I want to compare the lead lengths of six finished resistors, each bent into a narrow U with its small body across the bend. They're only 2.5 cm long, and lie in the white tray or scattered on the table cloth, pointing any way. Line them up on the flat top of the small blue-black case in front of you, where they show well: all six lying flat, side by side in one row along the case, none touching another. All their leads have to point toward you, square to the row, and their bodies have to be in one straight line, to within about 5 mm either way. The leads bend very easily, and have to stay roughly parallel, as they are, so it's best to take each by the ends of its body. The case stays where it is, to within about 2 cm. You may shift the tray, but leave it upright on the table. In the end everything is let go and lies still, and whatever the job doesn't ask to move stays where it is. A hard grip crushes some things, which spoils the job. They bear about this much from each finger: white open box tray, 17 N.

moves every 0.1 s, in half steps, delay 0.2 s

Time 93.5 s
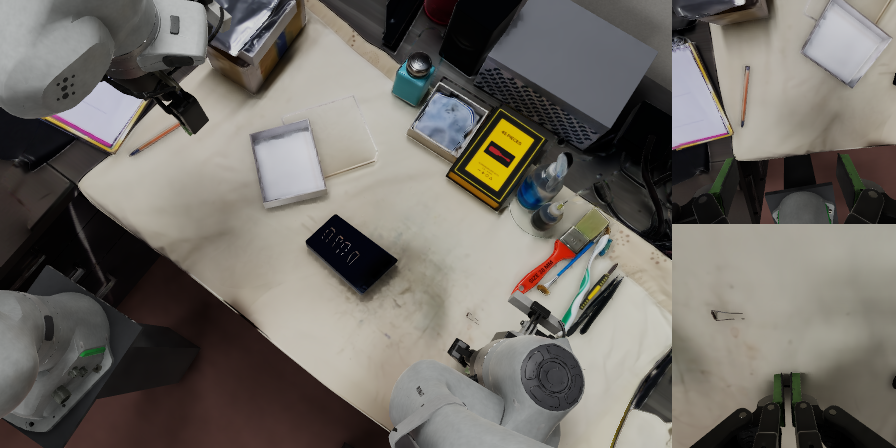C578 R558749242500600500582500443009e527586193 L445691331500600500574500433087e376586241

R504504495
R504504495
R504504495
R504504495
R504486495
R504468495
R504432495
R504396495
R492382503
R477380510
R446410531504504499491
R417442553503508500491
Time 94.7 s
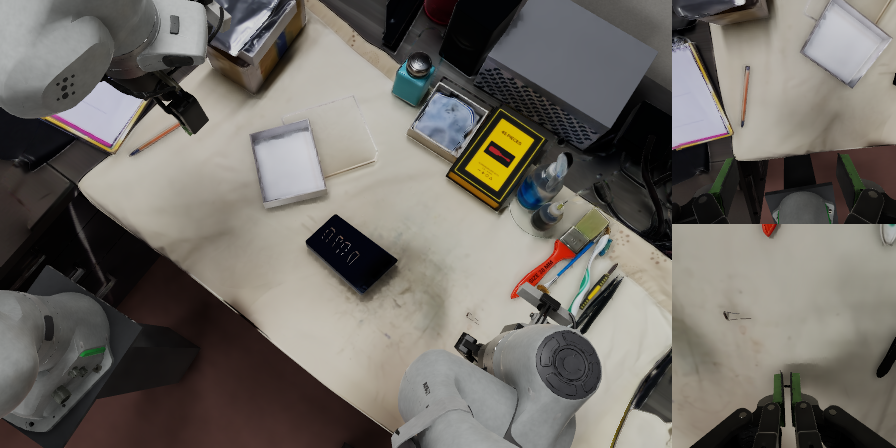C578 R559738245500600499583500444009e522584186 L445691331500600500574500433087e376586241

R391470578500510500491
R378486594498512501491
R372492609497512502491
R370498617497514502491
R376504618495514504491
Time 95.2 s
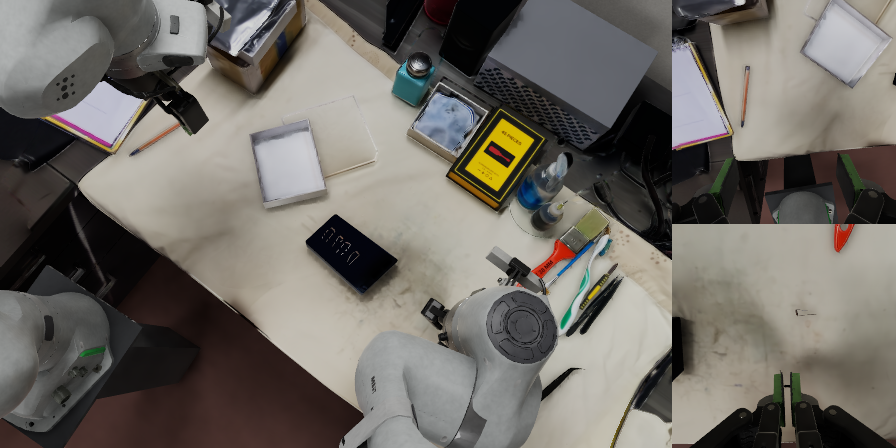C578 R541731260501600502581500441009e515584181 L445691331500600500574500433087e376586241

R384508614494514502491
R401512598492514503491
R420514584493512500491
R454514555494508499491
R478512534495506496491
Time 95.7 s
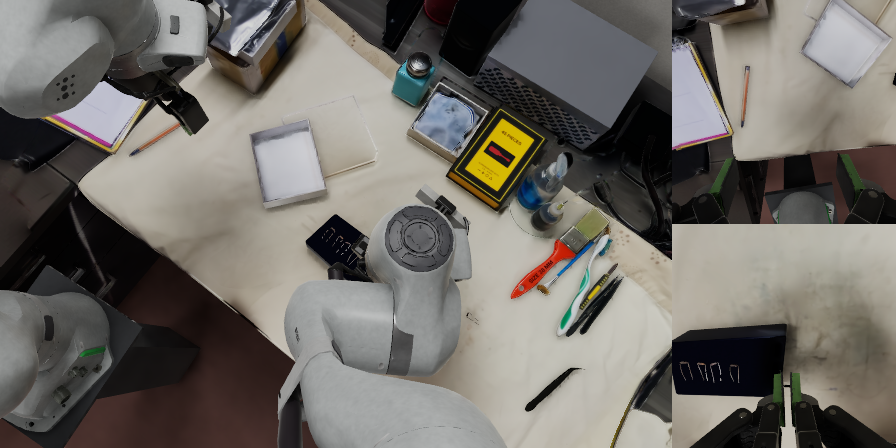C578 R517732282499600502576502435009e517586195 L445691331500600500574500433087e376586241

R499508511495504496491
R508500501496504495491
R510494497498502494492
R514490495498502494491
R514490495500502493492
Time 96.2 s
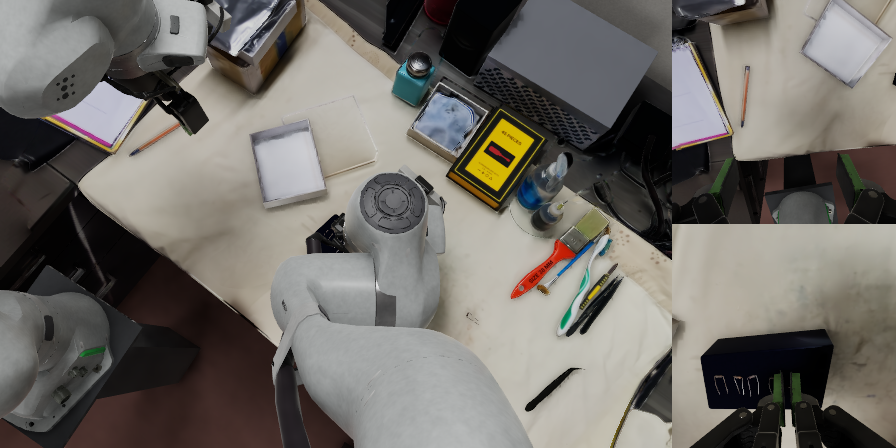C578 R513736287497600500575502434009e519588204 L445691331500600500574500433087e376586241

R514492495498502494491
R514494495498502494492
R512496496
R512498496
R512498496
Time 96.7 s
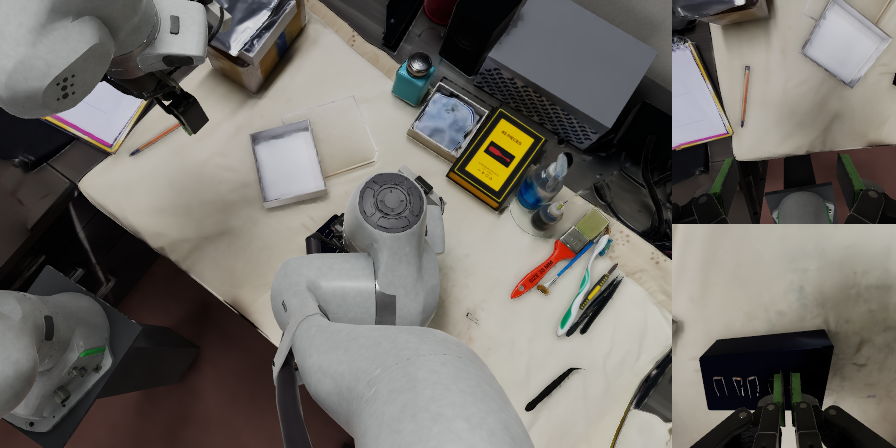C578 R513736286498600500575502434009e519588205 L445691331500600500574500433087e376586241

R513496497
R513496497
R514494499
R514492499501502494492
R514490499501502494492
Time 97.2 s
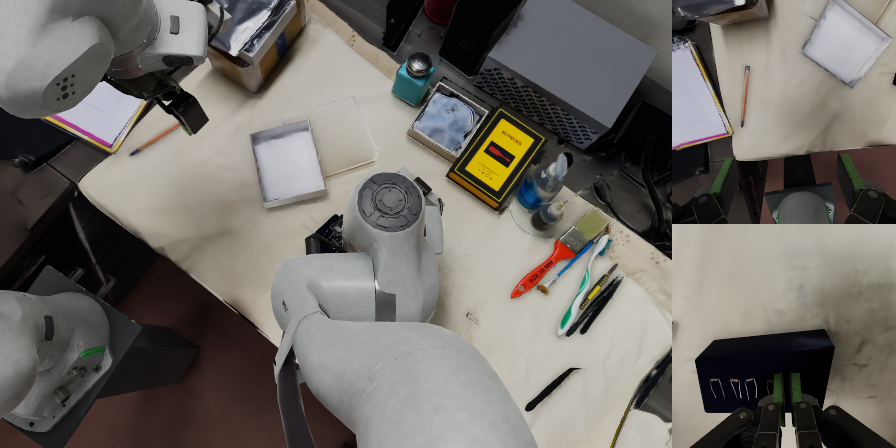C578 R512737286498600499575501434009e519589206 L445691331500600500574500433087e376586241

R514490499502502493492
R514490499
R513490497
R510492497
R508492497
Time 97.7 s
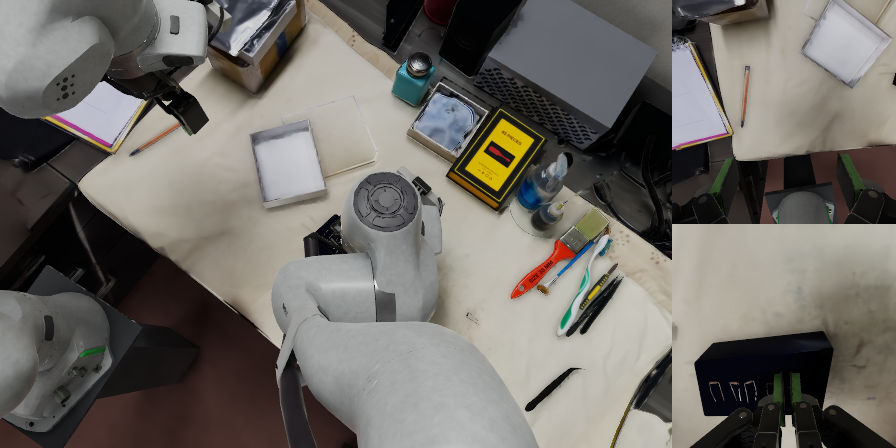C578 R513737286500600499574500433009e519589206 L445691331500600500574500433087e376586241

R506492495
R504494495
R502496493
R501498492
R500500490
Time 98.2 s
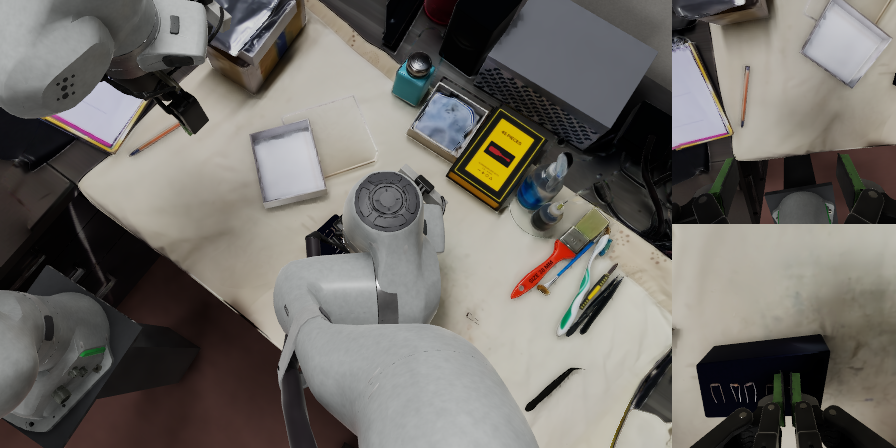C578 R514736287500600500574500433009e519589205 L445691331500600500574500433087e376586241

R500502490
R500502493
hold
hold
hold
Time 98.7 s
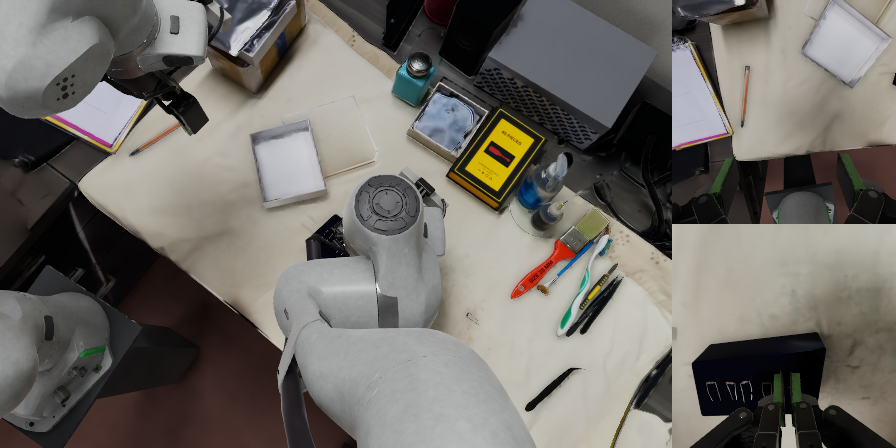C578 R514736286501600500574499433009e519588204 L445691331500600500574500433087e376586241

hold
R500502503
R501506504
R501508504
R501510504
R498510504500500503514
R498510504
R498510504
R495510504500500503494
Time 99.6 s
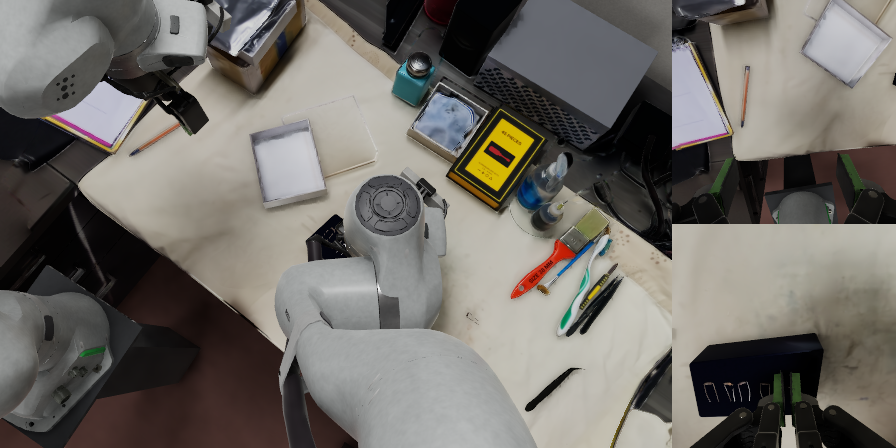C578 R515736286501600500574499433018e519588204 L445691331500600500574500433087e376586241

R495510504500500503490
R495510504500500503491
R495510504
R494508505
R495506506
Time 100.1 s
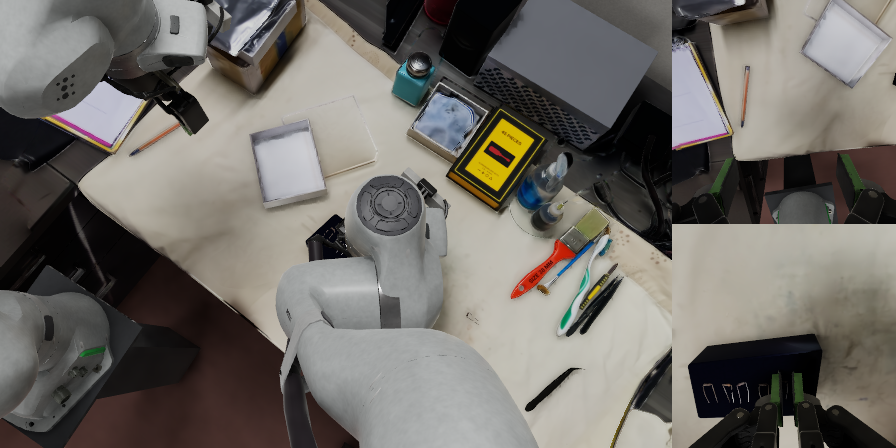C578 R515737286501600500574499433012e519588205 L445691331500600500574500433087e376586241

R496504505
R496504505
R496502505
R498502504
R498492504
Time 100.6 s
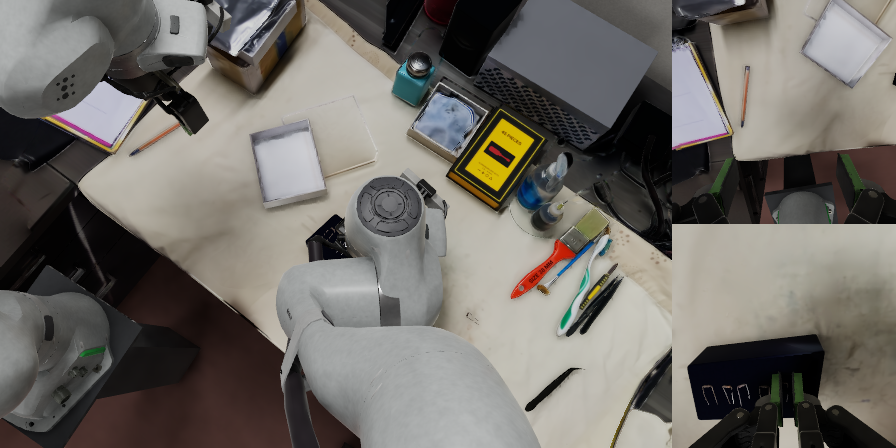C578 R515737286501600500574500433012e519589205 L445691331500600500574500433087e376586241

R498482504
R498462501
R500444500
R519434488499486498511
R537426476499472496511
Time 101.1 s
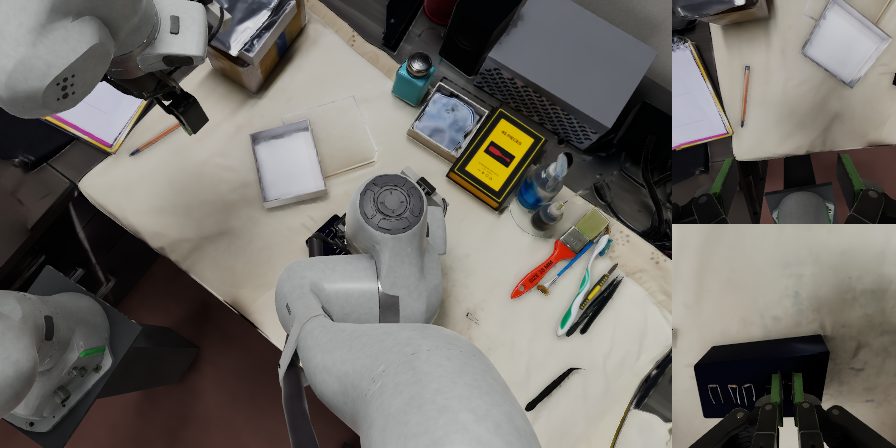C578 R514736287498600500574501433012e519588204 L445691331500600500574500433087e376586241

R573438454499440496510
R601452435501416494500
R630468413501388494500
R648478397499372496500
R648490394500358497500
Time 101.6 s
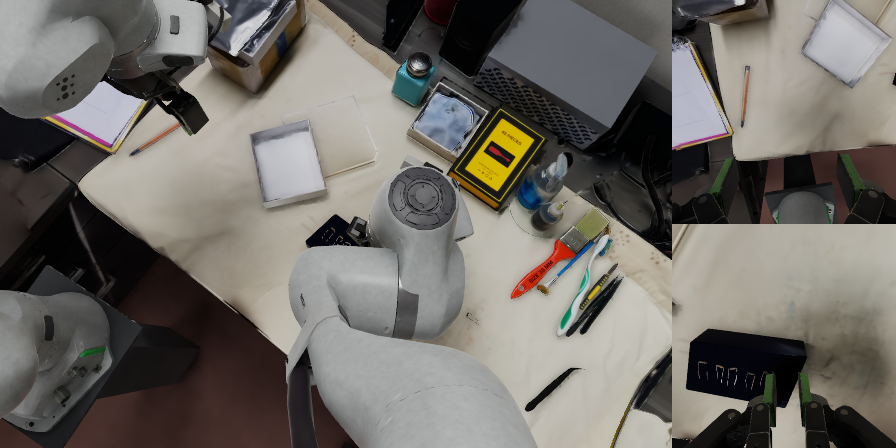C578 R525730284498600500594501467023e519586198 L445691331500600500574500433087e376586241

R648498394500346497500
R631516405503346498500
R620532413503344498500
R589544429505366496500e526502505
R560554447502388496500e528508524
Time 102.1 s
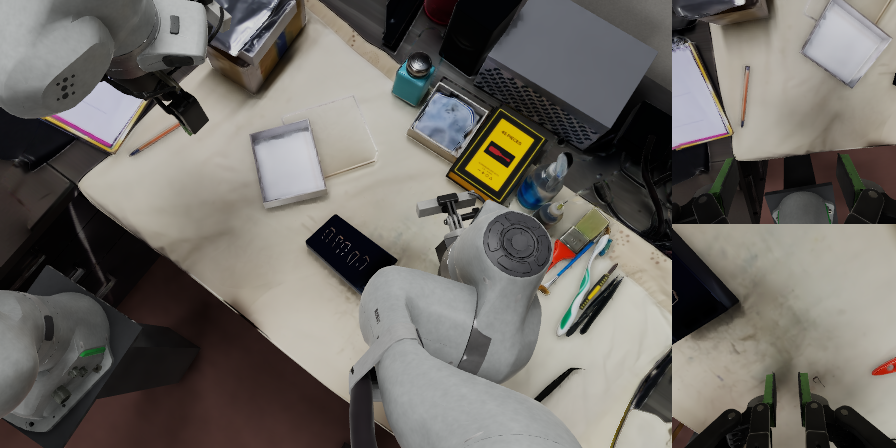C578 R547732271498600499591502541023e522586194 L445691331500600500574500433087e376586241

R535552463501426494500
R513546480499460496500
R498526491499480496500
R496510495499490496500
R498496497499492496500
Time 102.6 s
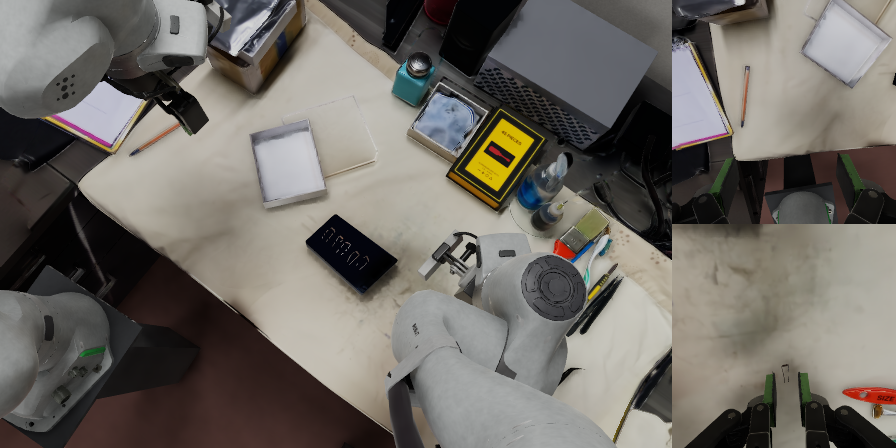C578 R555741265498600500564501577023e526587197 L445691331500600500574500433087e376586241

R499490498499494496500
R500488497
R500488497
R500488497
R499488498
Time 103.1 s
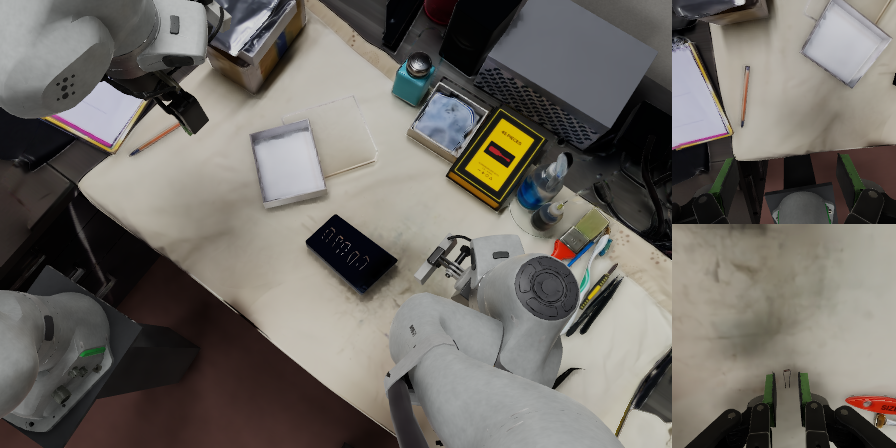C578 R555742265499600500561501579023e527587199 L445691331500600500574500433087e376586241

R499488498
R498490497
R498494494
R498498491
R497500490
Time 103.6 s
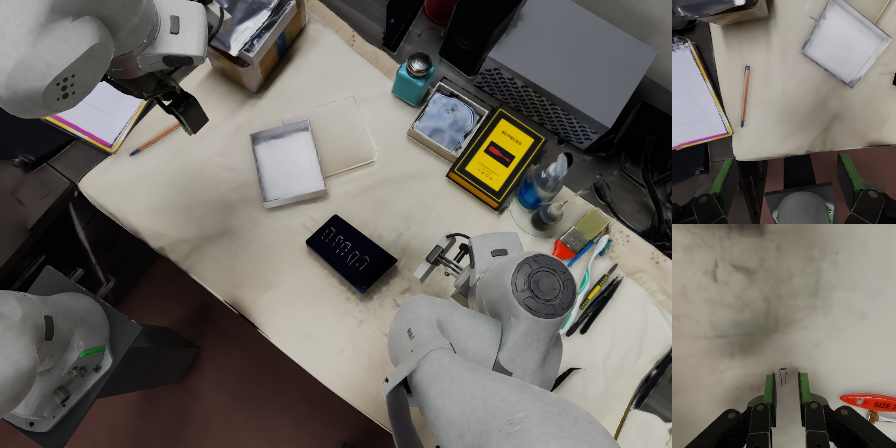C578 R555741266501600500561499579023e526587198 L445691331500600500574500433087e376586241

R498502491
R498502494
hold
hold
hold
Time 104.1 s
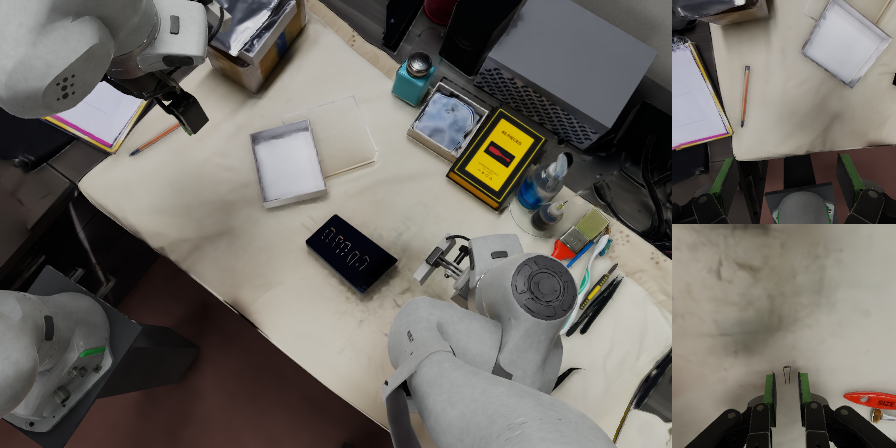C578 R555741265500600500562500579023e526587198 L445691331500600500574500433087e376586241

hold
R503508500500502500500
R503520500
R503530500
R503540500
R504542505
R505544506
R506540508
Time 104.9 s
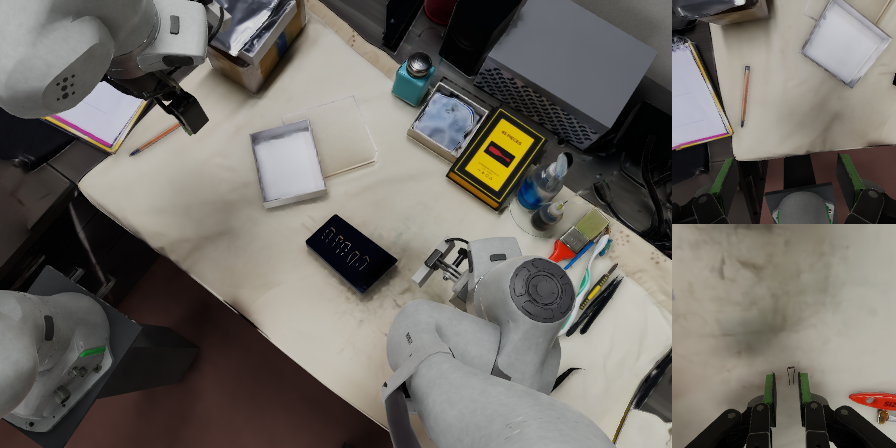C578 R555742264500600499562501578023e527587199 L445691331500600500574500433087e376586241

R507536510
R509530511
R507528512
R507526512
R508524514
